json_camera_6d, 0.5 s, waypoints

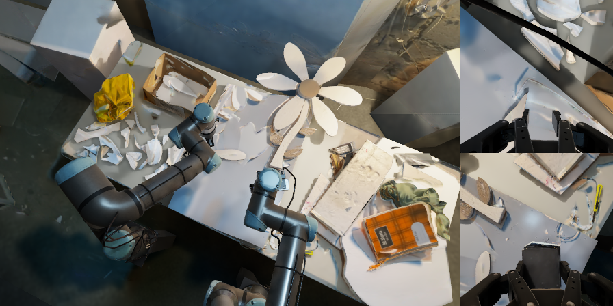R 123 160 1219, 0 26 97, 6 96 -26, 63. L -99 -69 1400, 0 26 97, -27 -93 25, 42. Camera 1481, 1 -25 -97
{"right": {"position": [0.123, 0.160, 1.219], "rotation": [0.998, -0.060, 0.018, 0.063, 0.965, -0.256], "gripper": 0.063}, "left": {"position": [-0.099, -0.069, 1.400], "rotation": [-0.963, 0.260, -0.075, -0.270, -0.930, 0.251], "gripper": 0.042}}

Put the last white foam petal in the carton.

{"right": {"position": [0.123, 0.160, 1.219], "rotation": [0.998, -0.060, 0.018, 0.063, 0.965, -0.256], "gripper": 0.023}, "left": {"position": [-0.084, -0.007, 1.454], "rotation": [-0.992, -0.126, 0.030, 0.130, -0.951, 0.280], "gripper": 0.042}}
